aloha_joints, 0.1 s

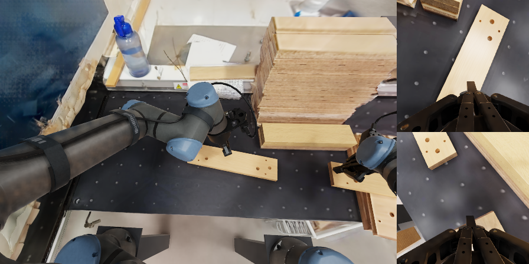R joints -113 -82 -133 -60 109 -78, 294 -476 108, 6 33 -94, 81 -57 -15, 0. L joints -112 -97 -121 -48 71 48, 358 -84 108, -6 -33 -94, -95 -28 15, 0. Camera 78 4 742, 48 4 -87, 5 -100 -1
[-1.963, -1.688, -2.110, -0.836, 1.240, 0.843, 0.00, -1.973, -1.423, -2.322, -1.051, 1.910, -1.366, 0.00]

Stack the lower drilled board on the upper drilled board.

[-1.946, -1.675, -2.124, -0.843, 1.268, 0.908, 0.00, -1.914, -1.396, -2.349, -1.031, 1.889, -1.349, 0.00]
